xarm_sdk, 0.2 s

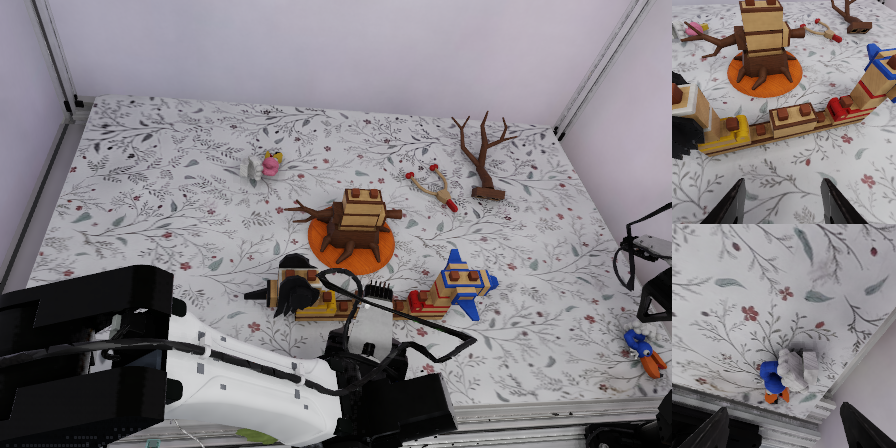R 199 -468 97, -2 -1 -100, 41 -91 0, 81. L 154 45 103, 81 -26 -53, -26 -96 6, 53. Camera -122 206 699, 62 -18 -77, -10 -98 15
right.set_servo_cartesian([199.0, -467.6, 97.0, 179.9, 1.1, 24.0])
right.set_gripper_position(726)
left.set_servo_cartesian([154.1, 45.2, 102.6, 173.6, -58.0, -10.0])
left.set_gripper_position(475)

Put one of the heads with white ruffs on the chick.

right.set_servo_cartesian([192.1, -474.4, 86.6, 179.8, 0.4, 21.4])
right.set_gripper_position(733)
left.set_servo_cartesian([154.2, 45.0, 102.7, 173.6, -58.0, -9.9])
left.set_gripper_position(477)
